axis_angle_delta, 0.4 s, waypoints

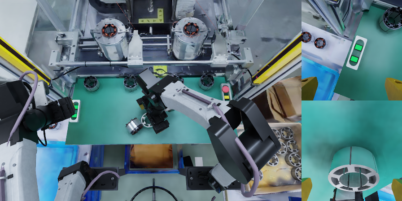R 223 7 250, -12 24 -96, -86 -50 -1, 91. L 219 321 375, 46 16 -87, 34 -94 1, 79. Camera 45 -3 944, 34 1 -94, -1 -100 -1

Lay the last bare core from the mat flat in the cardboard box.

right position: -0.5 0.4 -2.2; rotation: -0.75 0.66 0.05 0.5; gripper: 9.2
left gripper: 8.0
